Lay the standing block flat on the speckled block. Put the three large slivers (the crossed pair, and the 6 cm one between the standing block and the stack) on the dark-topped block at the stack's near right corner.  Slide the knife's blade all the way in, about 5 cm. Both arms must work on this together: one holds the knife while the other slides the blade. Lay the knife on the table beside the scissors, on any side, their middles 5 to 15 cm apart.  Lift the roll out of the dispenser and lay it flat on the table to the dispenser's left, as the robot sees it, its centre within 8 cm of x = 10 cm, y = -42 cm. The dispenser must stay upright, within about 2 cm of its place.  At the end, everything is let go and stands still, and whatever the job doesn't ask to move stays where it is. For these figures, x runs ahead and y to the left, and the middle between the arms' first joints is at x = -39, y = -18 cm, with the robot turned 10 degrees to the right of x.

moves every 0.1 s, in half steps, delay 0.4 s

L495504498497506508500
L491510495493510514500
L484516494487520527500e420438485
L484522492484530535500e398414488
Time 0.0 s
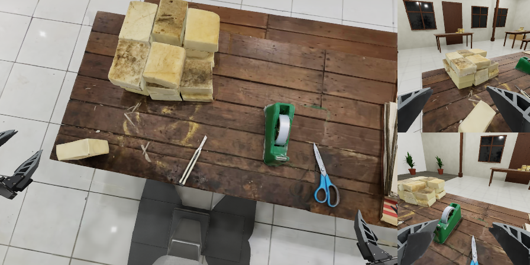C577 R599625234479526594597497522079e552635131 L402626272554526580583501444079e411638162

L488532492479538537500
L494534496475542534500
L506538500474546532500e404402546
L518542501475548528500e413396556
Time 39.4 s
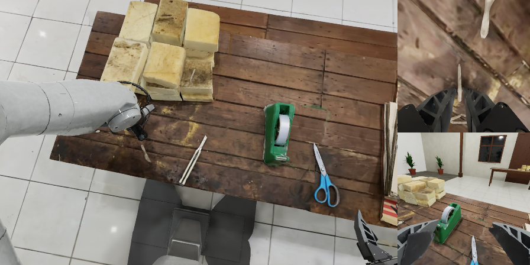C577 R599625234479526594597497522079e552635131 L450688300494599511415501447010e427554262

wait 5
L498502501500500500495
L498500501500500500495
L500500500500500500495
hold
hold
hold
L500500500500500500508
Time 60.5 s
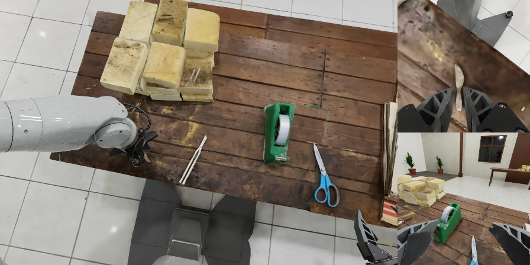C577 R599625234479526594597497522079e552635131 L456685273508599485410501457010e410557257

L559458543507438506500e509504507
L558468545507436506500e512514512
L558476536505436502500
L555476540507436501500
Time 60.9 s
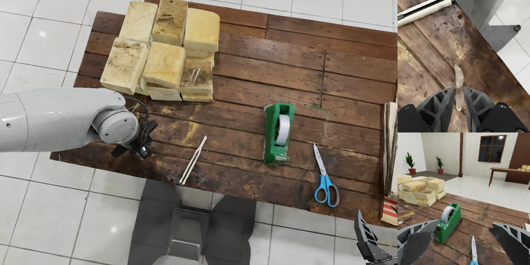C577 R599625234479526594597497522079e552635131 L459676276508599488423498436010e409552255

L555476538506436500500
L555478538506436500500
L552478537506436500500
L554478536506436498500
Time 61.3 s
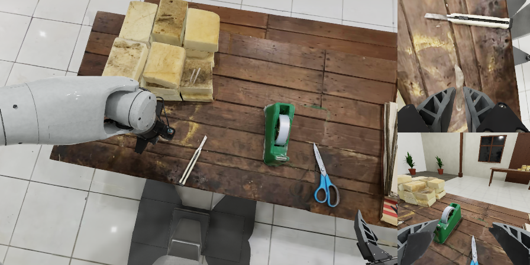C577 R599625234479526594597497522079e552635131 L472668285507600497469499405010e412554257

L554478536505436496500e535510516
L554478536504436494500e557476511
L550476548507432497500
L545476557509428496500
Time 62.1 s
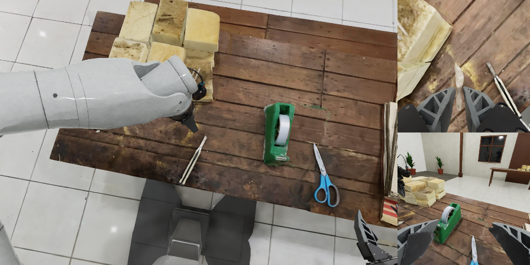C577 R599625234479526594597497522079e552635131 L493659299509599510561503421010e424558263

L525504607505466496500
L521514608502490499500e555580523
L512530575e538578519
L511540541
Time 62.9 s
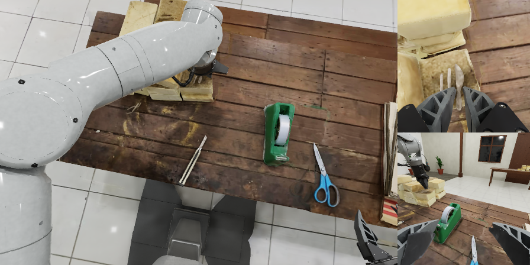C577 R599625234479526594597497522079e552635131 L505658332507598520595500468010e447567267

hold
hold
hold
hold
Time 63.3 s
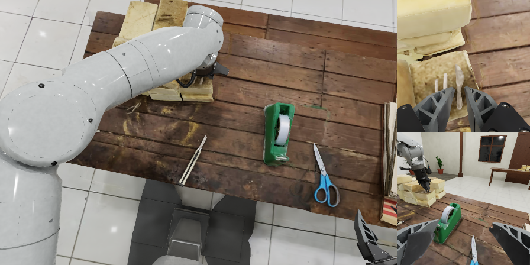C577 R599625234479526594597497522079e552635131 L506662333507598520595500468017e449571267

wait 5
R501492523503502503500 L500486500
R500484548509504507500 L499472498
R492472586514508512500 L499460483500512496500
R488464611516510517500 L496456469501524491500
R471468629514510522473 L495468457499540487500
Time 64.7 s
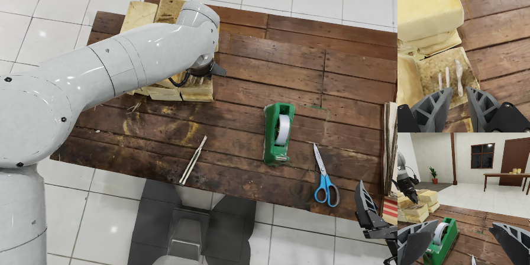C577 R599621252486517598599507513074e555642142 L505656329512597520590498456018e442565267

R402568571465506510500e525500524 L487498462501554487500
R401590532455502497500 L489500463500552485500
R402616504444500486500 L491502463498554484500
R417626472440498475500e626434476 L492502464498554486500e494492496
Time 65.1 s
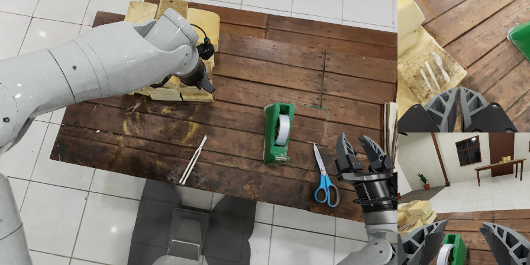C577 R589625277494524597597524500053e555649158 L505654320529595511564489424000e430563266

R427626450439496467500e621432493 L487504469501552487500e499494498
R451598445452496468500e592442503 L487506469501554487500
R470566454467494473500e562458509 L490506470500552485500
R485526478486494486500 L490510470501552487500
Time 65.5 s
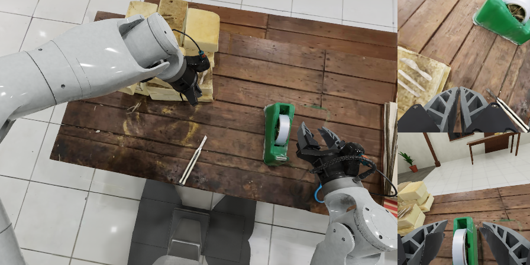C577 R575638284498545589596524490053e564646159 L503654313540592499532485406000e424562264

R494504496 L489510468499554487500
Re535472505 L491512467499554487500
Re544462506 L491514469500552485500
L493514468500554485500
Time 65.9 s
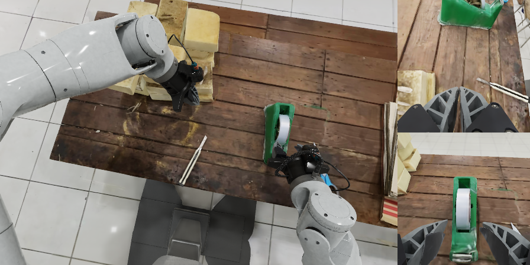C577 R566657275509570571599501487053e582636158 L501655305547586480486485402000e425563265

L491516469500554485500
Re532468509 L493518466500554485500
Re541458509 L491520463500552485500e539518505
L494520464501548487500e539508505
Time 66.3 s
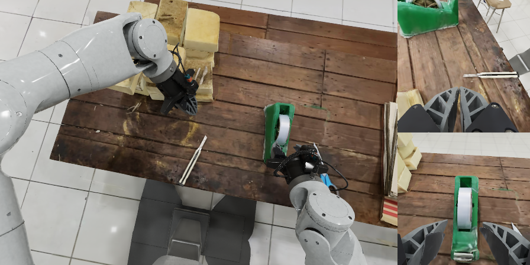C577 R566657275509570571599500488053e587631159 L499657298543582462447489416000e428568267

L484524468501542493500
Re529466512 L487520473500522496500
Re534458514 L492516475499506498500
L494506485e504484498
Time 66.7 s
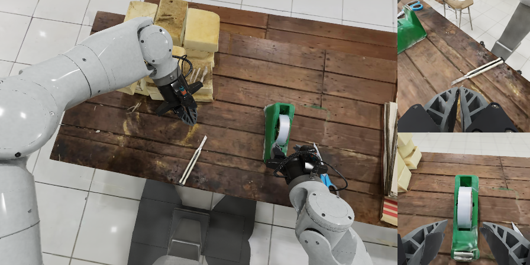C577 R566657274509571570599500488053e592625159 L498661291534577447417498444000e434573268

L498500494e510486498
hold
hold
hold
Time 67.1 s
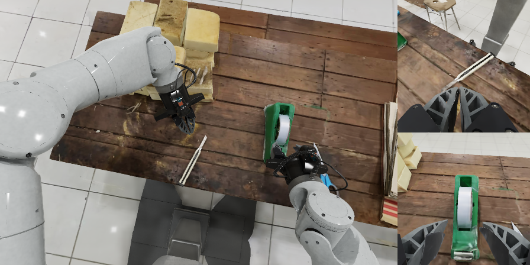C577 R566657274509570570599500487053e596620160 L496665286529577443410500456000e436574269

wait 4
R500508511
R502518521
R505536539
R507548553e497518549
R503538544e501510543
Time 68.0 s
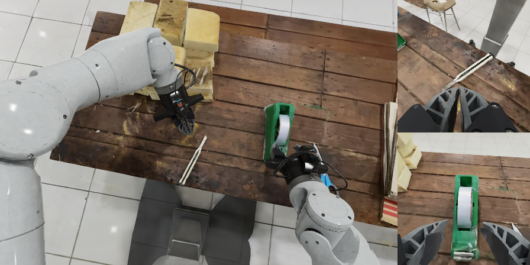C577 R565657275509570570599500488053e597620161 L495665285529577442410500456000e437572268

R504524531
R502510516498500501460
R502504506498500501460
R503500501500500500461
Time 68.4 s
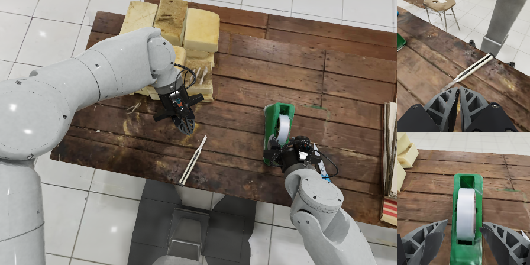C577 R566663281508571570599500488053e596623166 L495665285529577442410500456000e437572268

R500502500500500500474
R500502500500500500474
R500502500500500500474
hold
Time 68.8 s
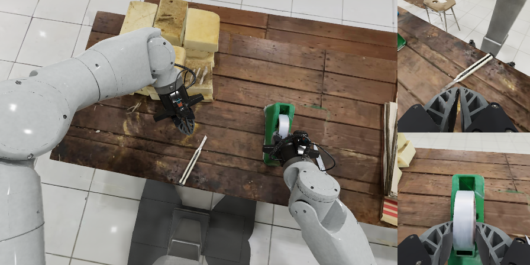C577 R567666285509571570599500488027e596624170 L495665285529577442410500456000e437572268

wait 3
R500488500
R500476500
R501442502
R499416503
R499388507504494488490e531458533
R498376510504486479490e539442547
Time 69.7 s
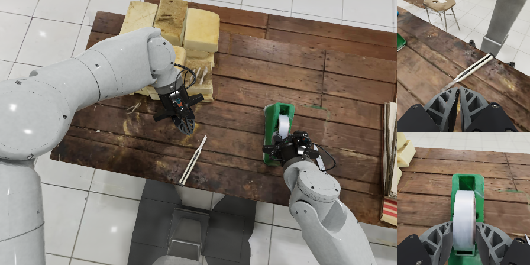C577 R567665285508572569599500488027e596624170 L495665285529577442410500456000e437572268

R479398528506476463490
R462432544508470451490
R441478550505466450490e497484588
R445504549503468451490e512450586
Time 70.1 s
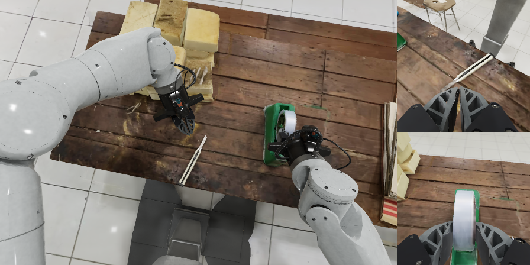C577 R566650284510572569599496490027e598621175 L495665285529577442410500456000e437572268

R454518545501468450490
R456516544502468447490
R455520543502468447490
R456518544504466446490
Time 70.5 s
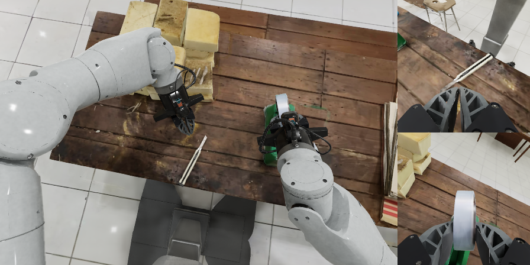C577 R558641292518565574593464510027e599616191 L495665285529577442410500456000e437572268

R461526542504468446490
R464536539504468446490
R475556528502468447490
R484568520502470447490e458470561
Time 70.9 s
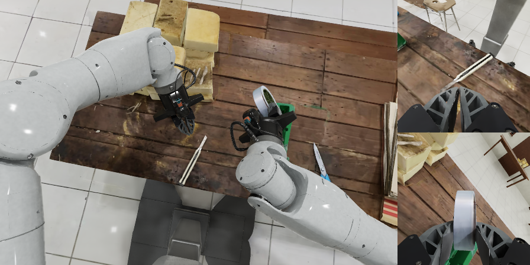C577 R549646300522557579569434528027e599605207 L495665285529577442410500456000e437572268

R495586509499476457490e458488550
R498590505501478465490
R504578500500488478490
R504562498499498492490
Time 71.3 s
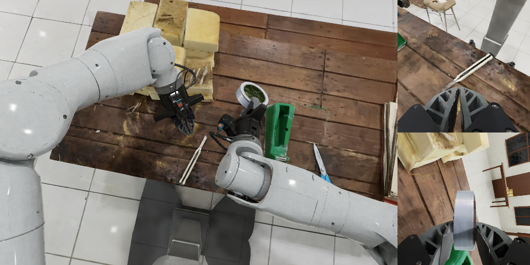C577 R542656307523547585533414539027e593597221 L495665285529577442410500456000e437572268

R500538500
R500524500e480492519
R500510500500500500534e484484520
R502498504502498499534
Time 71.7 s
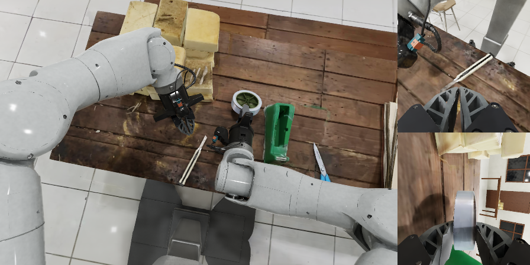C577 R541672308521542588510409541027e586597229 L495665285529577442410500456000e437572268

R502498504502500499528
R503498501500500500509
hold
hold
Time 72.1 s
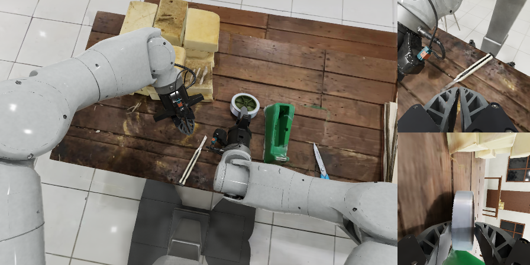C577 R541676307521542588510409541041e583598231 L495665285529577442410500456000e437572268

hold
hold
hold
hold
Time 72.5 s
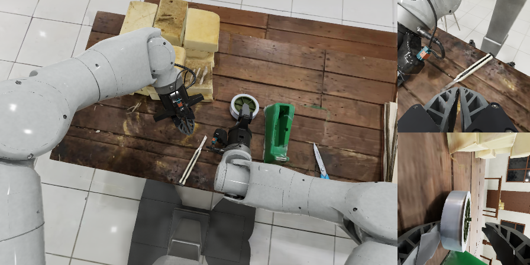C577 R541676307521542588510409541060e583598231 L495665285529577442410500456000e437572268

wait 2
R496500486
R493500473
R486504450
R480502435e502512495
R460500425475508513500e501490502
R441494425451514523500
R432472446454520530500
R436472455459524532500
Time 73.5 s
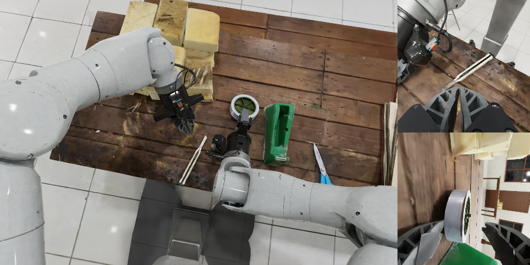C577 R540675303522541589510409540060e584599230 L495665285529577442410500456000e437572268

R441474462464526532482e480458525
R443474467470528532482e478452526
R448476469478532531489
R450480469483536531500
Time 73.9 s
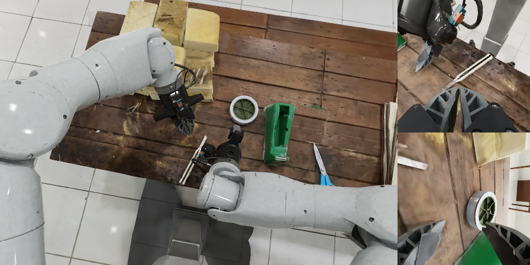C577 R530676285523571567531429564060e584596231 L495665285529577442410500456000e437572268

R451488466486542530500e479472517
R451492466491546530500e477472518
R454498467498548527500
R454506463500552526500
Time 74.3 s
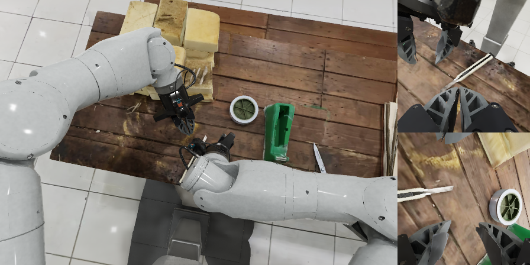C577 R519672276517588545560455566042e580589235 L495665285529577442410500456000e437572268

R449516454504556526500
R448518452508560525500e459520521
R443520446514564522500e439520530
R445516451518568516500
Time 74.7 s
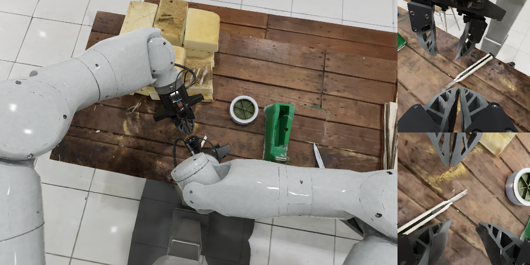C577 R511671271512592536585472545042e577587237 L495665285529577442410500456000e437572268

R442520444517562515500
R447518451519556509500e362444542
R464510471516538502500e383448527
R475504487513522499500
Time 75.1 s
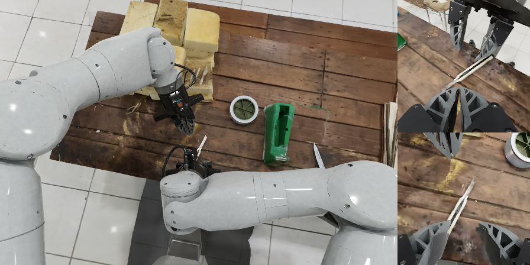C577 R500674261513591539599489492042e566591242 L495665285529577442410500456000e437572268

R487502495506512500500
R494502496
hold
hold
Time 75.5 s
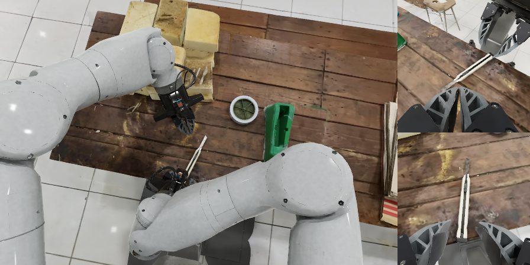C577 R491677252522588543590499456042e545586249 L495665285529577442410500456000e437572268

hold
R502514499 L502510495
R502526499 L506518489
R501540497500498500500 L511544474
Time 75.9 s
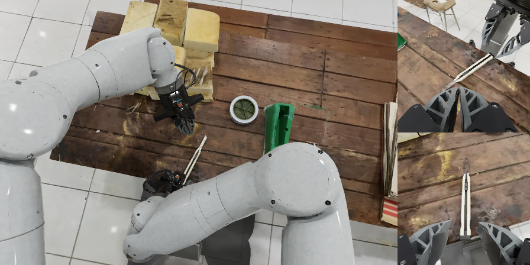C577 R490677252523587544588500453042e541585249 L495665285529577442410500456000e437572268

R498548496e474508500 L517562463499498503500
R500540496e472498501 L518570454e529516501
R503522503 L516568454e530516500
R502510504 L508550466
R499506498 L502534478
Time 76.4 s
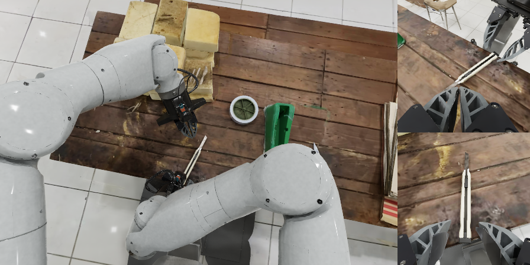C577 R490681252523587544588500453042e541588249 L497668283530577443410502456000e438574269

R497502499500500500460 L501516491
R497502499500500500460e492494501 L498506496
R497500499500500500472
R500500500500498500484
